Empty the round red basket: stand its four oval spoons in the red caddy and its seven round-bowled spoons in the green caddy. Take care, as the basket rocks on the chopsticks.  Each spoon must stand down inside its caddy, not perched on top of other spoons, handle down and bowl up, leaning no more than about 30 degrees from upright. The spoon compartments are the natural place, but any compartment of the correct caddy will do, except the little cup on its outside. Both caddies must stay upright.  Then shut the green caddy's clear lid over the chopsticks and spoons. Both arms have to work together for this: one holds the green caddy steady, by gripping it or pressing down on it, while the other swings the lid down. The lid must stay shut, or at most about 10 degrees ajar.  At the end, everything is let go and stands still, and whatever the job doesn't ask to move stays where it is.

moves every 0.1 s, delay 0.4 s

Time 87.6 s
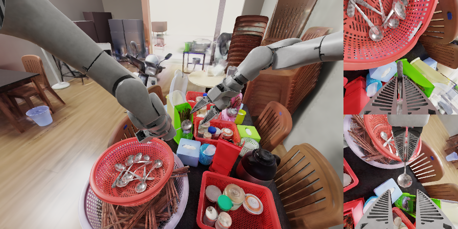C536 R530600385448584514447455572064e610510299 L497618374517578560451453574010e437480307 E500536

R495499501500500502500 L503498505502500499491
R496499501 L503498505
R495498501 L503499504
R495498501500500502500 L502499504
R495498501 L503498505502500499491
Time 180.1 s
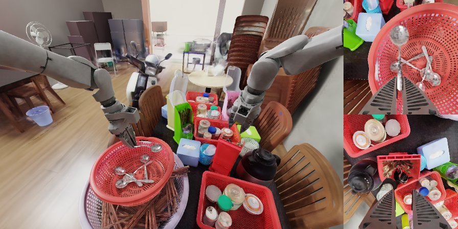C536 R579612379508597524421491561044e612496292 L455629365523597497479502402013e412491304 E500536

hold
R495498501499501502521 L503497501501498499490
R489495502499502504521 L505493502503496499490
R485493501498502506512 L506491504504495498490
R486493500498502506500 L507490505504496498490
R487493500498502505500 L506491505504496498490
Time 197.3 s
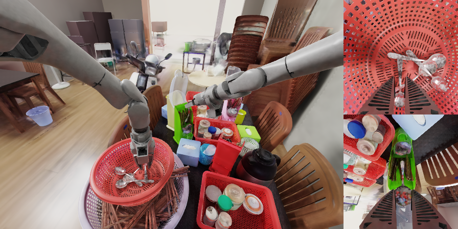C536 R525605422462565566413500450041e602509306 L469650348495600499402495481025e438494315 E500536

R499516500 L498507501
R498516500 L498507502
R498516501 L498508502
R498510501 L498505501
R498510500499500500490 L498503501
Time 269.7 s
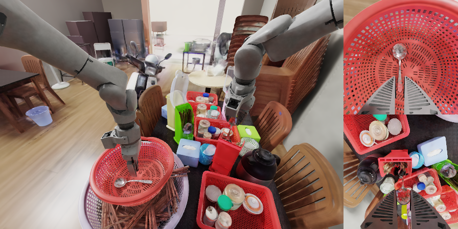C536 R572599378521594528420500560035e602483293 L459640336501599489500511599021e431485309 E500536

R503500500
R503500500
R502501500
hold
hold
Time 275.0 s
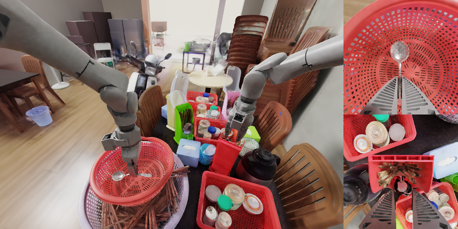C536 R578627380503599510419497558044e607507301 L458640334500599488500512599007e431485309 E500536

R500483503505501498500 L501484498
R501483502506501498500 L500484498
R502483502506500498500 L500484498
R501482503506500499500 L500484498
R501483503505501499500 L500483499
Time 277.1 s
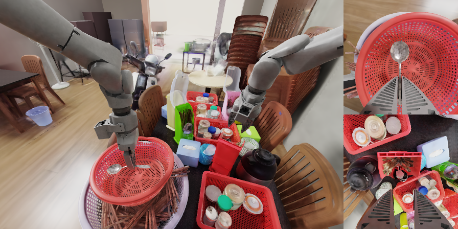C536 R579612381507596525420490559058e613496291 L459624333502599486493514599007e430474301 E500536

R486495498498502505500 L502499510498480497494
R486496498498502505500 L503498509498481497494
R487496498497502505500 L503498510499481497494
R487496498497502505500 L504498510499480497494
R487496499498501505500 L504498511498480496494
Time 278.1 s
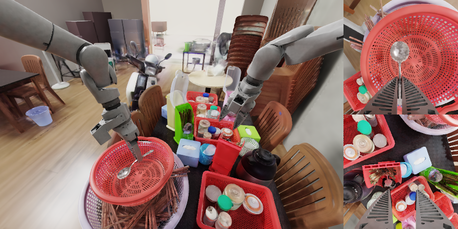C536 R567606382492597521426480564064e612498293 L466620339526596488434526570007e420479300 E500536

R486497498497501505500 L504499514499480497494
R486497498497502505500 L504498516499480497494
R487498498498502505500 L506498514498481497494
R486498498498501505500 L506499514498481497494e485507494
R485497499498501506500 L506499514499480497494e481508492
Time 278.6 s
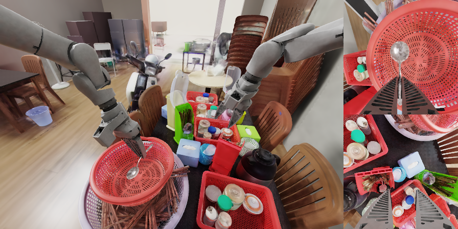C536 R561604383484597520430475566064e612499293 L470619342535593493416534542007e416481299 E500536

R485497499498502506500 L507500513498480496494
R486498499498502505500 L506500513498480497494
R486497500498502505500 L506499514499480497494
R486497500498502505500 L506499514499480497494e481509490
R485498499498501505500 L506499514498480497494e480512491
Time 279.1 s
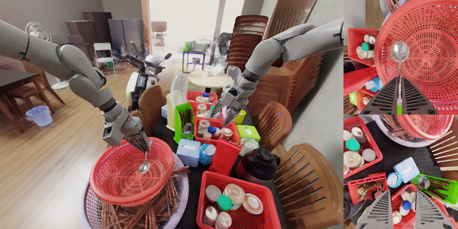C536 R555603383477596518434471569064e612501294 L475618348542591503409541509007e410483297 E500536

R485498499498501505500 L507500513498480496494
R485498499498501506500 L507501512498480497494
R490499499499501504500 L502501508499488499494
R490499499499501504500 L501501508499488499494e492508497
R487498499498501505500 L504500511498483497494e491509497
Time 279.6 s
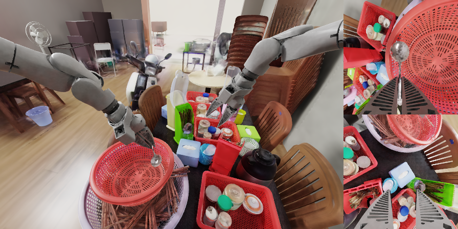C536 R549601383470594516439468572064e612503295 L480617354545588514415547477007e404485293 E500536

R489499500499501504500 L503502507498488498494
R490499499499501503500 L502502507498488499494
R487498499498501504500 L505501510498484498494
R489499499499501504500 L502502507498489499494
R490500499499501504500 L503502507498488498494
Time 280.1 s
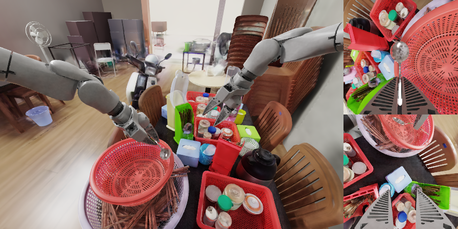C536 R545601383464592515442465574064e612504296 L484616359544587523426550454007e400487291 E500536

R487499499498501504500 L505501511498483497494
R490499499498501503500 L503502507499488499494
R490500499499501503500 L502503506498488499494
R487499499498501505500 L505501509498484498494
R489499499499501504500 L502503506499489499494
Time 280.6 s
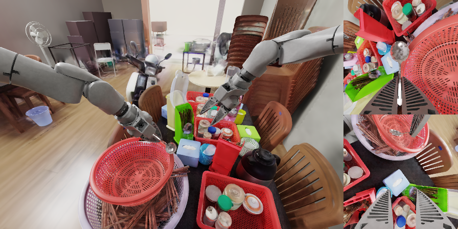C536 R541600384459590515446463575064e612506296 L488615363542585530441551437007e401488292 E500536

R490500499499501504500 L502505505498488499494
R488499499498501505500 L505502509497483498494
R490499499498501503500 L501504505498489500494
R490500499499501503500 L500506504498489500494
R488500499499501504500 L504502508498485498494
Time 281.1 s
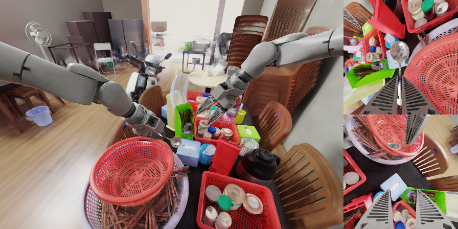C536 R537600384455588514449461577064e612507297 L491614368538585537459551425007e403488295 E500536

R489499499499501504500 L501504505498489499494
R490499499499501504500 L500506504498490499494
R489499500499501504500 L501502508498487499494
R489499499498500504500 L501503508498487499494
R489499499498500504500 L500504507498488499494e509509511
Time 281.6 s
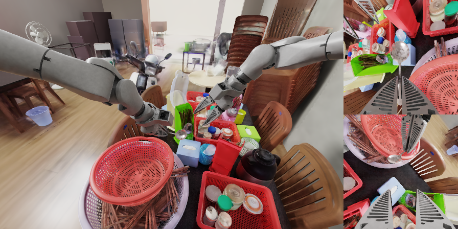C536 R533600384450586514453460578064e612509298 L494613372533584542481550416007e408490300 E500536

R490500498499501503500 L500504506499489499494
R491500498499501503500 L499505505499490500494
R491499499499501503500 L499505504498491500494
R494499500 L499503503499495500494
R493499500 L499503503499495500494
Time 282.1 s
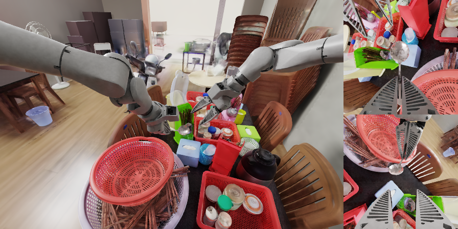C536 R530600384446583514456458580064e612511298 L497612375528584546501548412007e412492304 E500536

R493498500499500503500 L499502503499494500494
R492498500499500503500 L499502504499493500494
R493500499 L499502504499494500494
R493499499499501502500 L499502504499494500494
R493498499 L499502503499495500494
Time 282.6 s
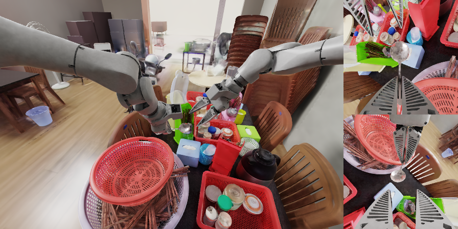C536 R527601384444582514458458580064e612512298 L498613377524585548512546412007e415494307 E500536

R494499499 L499502502499496500494
R494499499499500502500 L499502502499496500494
R494499500 L499501503500496500494
R494499499499500502500 L499501503500496501494
R494499499 L499502502499496501494
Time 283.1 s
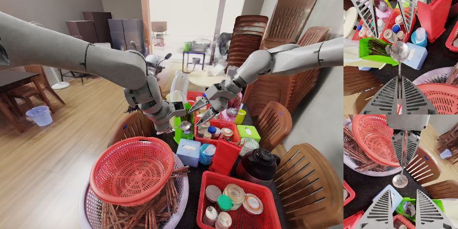C536 R526601384442581513460458581064e611513299 L499612379520585549523544413007e419495309 E500536

R494498499500500502500 L499502502499496500494
R493498499 L499501502499496500494
R493498498499500502500 L499501502499496500494
R494499499 L500501503500496500494
R495499499499500502500 L499502502500496500494
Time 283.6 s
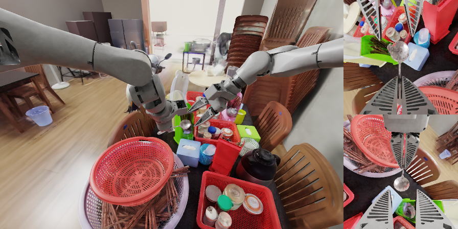C536 R525601385441580513461458582064e611513299 L500612380517585549528544415007e421495311 E500536

R495499498 L501501502499497500494
R495499499 L501500502
R496498499
R496498499
R496498499
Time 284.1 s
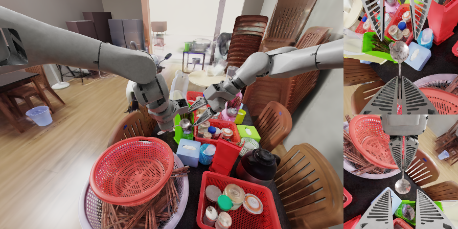C536 R523601385440579513462457582064e611514299 L500612380515586550534543416007e423496312 E500536

R496498499
R497499499
R498499499
hold
hold
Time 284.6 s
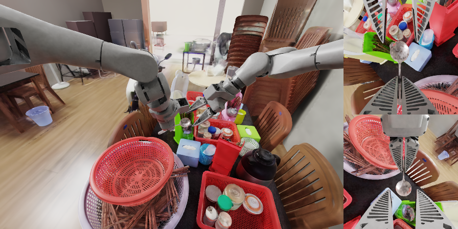C536 R523601385439578513462457582064e611514300 L500612381514586550535542417007e424496312 E500536

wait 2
R496505500500500501500
R492510501
R491512502499501501500
R491512503
R492513504
R492513504499500501500
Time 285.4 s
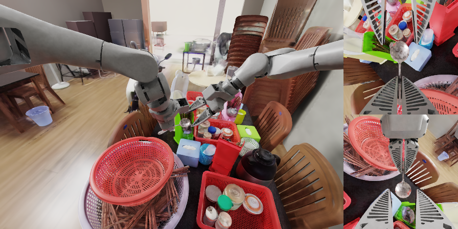C536 R521602384438578513463457582064e611515300 L500612381514586549535542416007e424496312 E500536

R493512503
R496508501
R499503501
R500500502500501500460
R500499502500501500460
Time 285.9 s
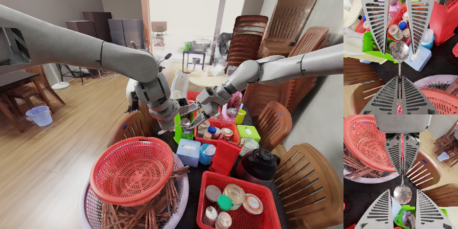C536 R516608385437577511463458583064e608518303 L500612381514586549535542416007e424496312 E500536

R501500502500501500460
R501500502500501500460
R501500502500500500460
R501500501500500500460
L500500500500499500520
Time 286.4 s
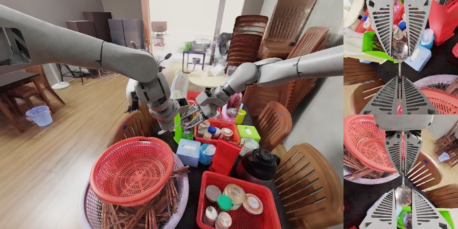C536 R516608385437577511463458583041e607519304 L500612381514586549535542416007e424496312 E500536

L501500500500499500520
L501500500500500499516
hold
hold
hold
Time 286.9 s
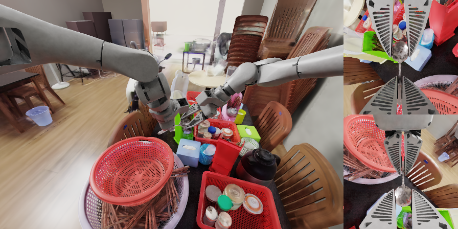C536 R516608386437577511464458583041e607519304 L500613381514586549536542416023e424496312 E500536

hold
R504498501 L500495497
R508497502 L499490494
R510497502 L497486494
R509497502 L495486494
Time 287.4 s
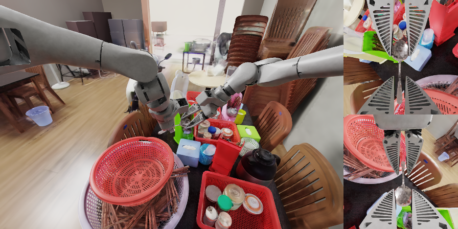C536 R516608386437577511464458583041e607519304 L500612381514586549536542416025e423496312 E500536

R509497502 L495486493
R509498501 L495487493
R506498504505495497490 L491494498500499499540
R504498508510491493490 L486501502499499496540
R501497507508493495490 L489503502499499497540
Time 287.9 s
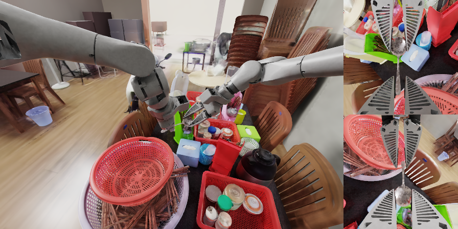C536 R520607387437577512464458583041e608519303 L500608378515586549536541416025e421493310 E500536

R501496506509492495490 L489505501498499496540
R504497508512490492490 L488507501498499495540
R501496505508493495490 L489506501498498496532
R501496504508492495490 L490506501498499496517
R505497506511489492490 L488506502499499495507
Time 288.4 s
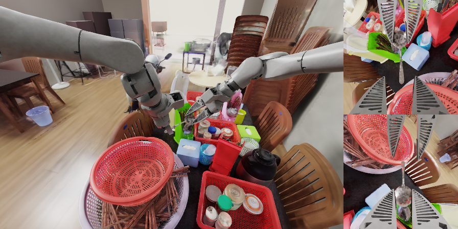C536 R523606390441580514454453575041e607518304 L496606378518586548538539416080e415493307 E500536

R503497504508493494490 L489505500499499496500
R502496503508493495490 L490505500498499496500
R506497506511490493490 L488506502498499495500
R504496504507492495490 L489506501498499496500
R503496503507492494490 L489506501498499496500
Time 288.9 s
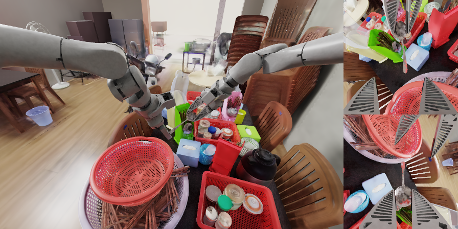C536 R524604393448583520438447558041e606514304 L492608379524585547542534416119e407497303 E500536

R506496506511490492490 L488506502498499495500
R502496503508493495490 L490505501499499496500
R503496504508493495490 L490505501499498496500
R507497508511490492490 L488506501498499495500
R504497505508493495490 L490505501498499497500
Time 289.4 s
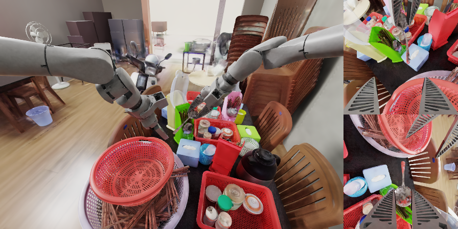C536 R527602396454585525426447541041e605510304 L487610380530584545545529415119e401500299 E500536

R503496505508493495490 L488505503498498496500
R506497507511491493490 L487506503498499495500
R504497505508493495490 L488505503499499496500
R503497506508493495490 L489505502499498496500
R504497509511490492490 L487506502498498495500
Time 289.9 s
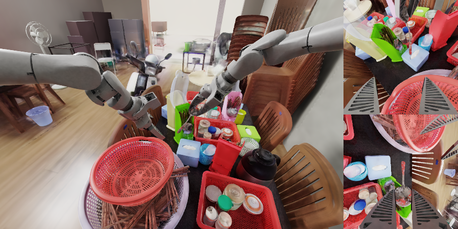C536 R528600399458585532416450522041e605507303 L483612380535583543548524415119e395503295 E500536

R502497506508493495490 L489505502498499496500
R501497506508493495490 L488505503499499496500
R503498509511491492490 L486506503499499495500
R502499507508493495490 L488506502498498497500
R500499508508493495490 L489505503498498496500e497501496
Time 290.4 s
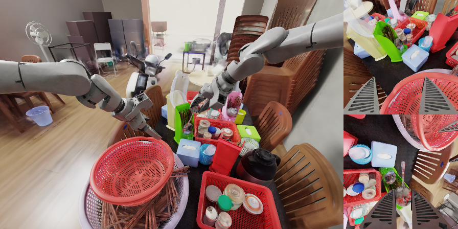C536 R530598402462583540409458501041e606504301 L478614381541581541551517415119e391506291 E500536

R501500510511491493490 L488506502498499495500
R499499507508493495490 L489501505500499496500
R498500507507493496490 L490502504500499497500
R499501510508492494490 L489505502498499497500
R498502509508492494490 L488506502498499496500
